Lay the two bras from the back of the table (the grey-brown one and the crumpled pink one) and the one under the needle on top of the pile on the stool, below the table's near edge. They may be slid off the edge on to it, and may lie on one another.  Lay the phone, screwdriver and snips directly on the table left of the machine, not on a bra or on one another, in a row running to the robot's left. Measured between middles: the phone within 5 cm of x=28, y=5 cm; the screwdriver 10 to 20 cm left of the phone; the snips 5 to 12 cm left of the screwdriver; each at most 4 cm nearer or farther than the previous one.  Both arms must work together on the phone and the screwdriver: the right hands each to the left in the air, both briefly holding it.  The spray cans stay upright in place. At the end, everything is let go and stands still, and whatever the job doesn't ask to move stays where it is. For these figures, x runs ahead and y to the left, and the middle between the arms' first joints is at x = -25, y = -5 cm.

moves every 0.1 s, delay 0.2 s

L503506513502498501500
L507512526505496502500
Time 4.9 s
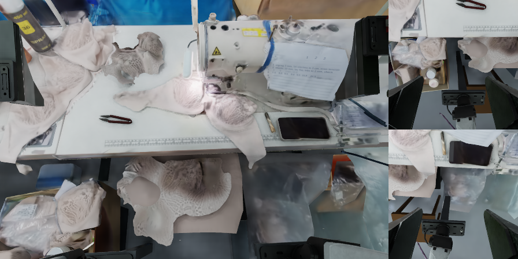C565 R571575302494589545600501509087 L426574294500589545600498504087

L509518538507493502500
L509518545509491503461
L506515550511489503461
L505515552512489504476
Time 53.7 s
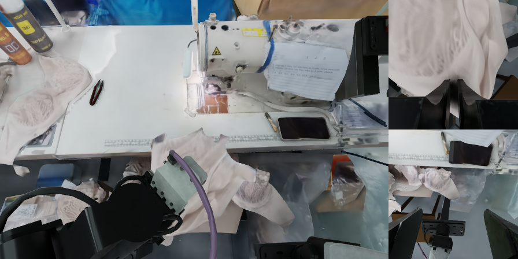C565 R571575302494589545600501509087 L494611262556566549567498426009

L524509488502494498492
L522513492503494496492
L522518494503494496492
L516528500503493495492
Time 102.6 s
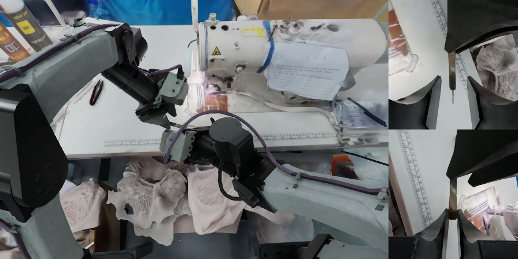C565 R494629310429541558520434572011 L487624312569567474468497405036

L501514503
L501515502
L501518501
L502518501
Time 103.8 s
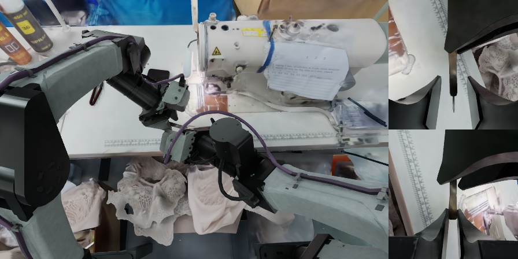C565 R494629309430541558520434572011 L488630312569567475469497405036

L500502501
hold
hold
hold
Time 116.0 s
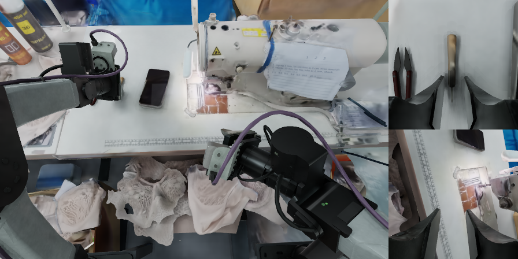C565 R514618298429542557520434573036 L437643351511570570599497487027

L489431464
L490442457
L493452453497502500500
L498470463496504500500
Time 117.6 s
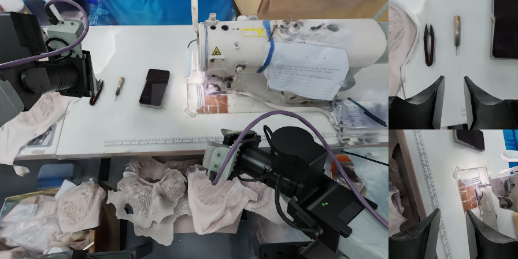C565 R514618298429542557520434573036 L432615334511569572599498487027

hold
hold
hold
hold
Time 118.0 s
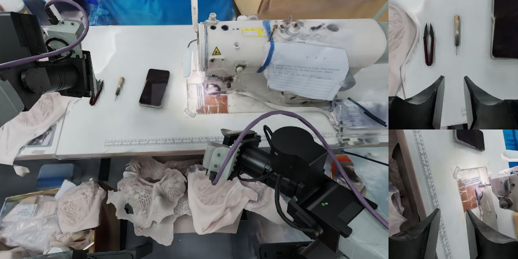C565 R514618298429542557520434573036 L432615334511569572599498487027

hold
hold
hold
hold
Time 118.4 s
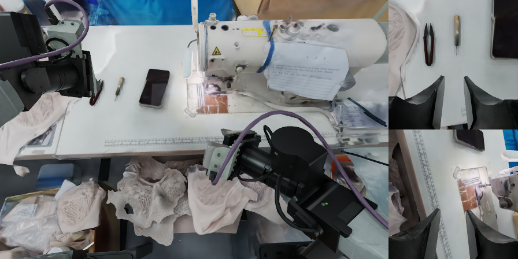C565 R514618298429542557520434573036 L432615334511569572599498487027

hold
hold
hold
hold
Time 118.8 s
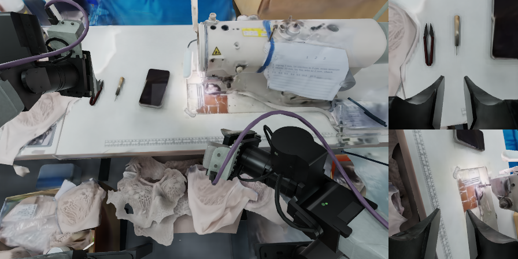C565 R514618298429542557520434573036 L432615334511569572599498487027

done
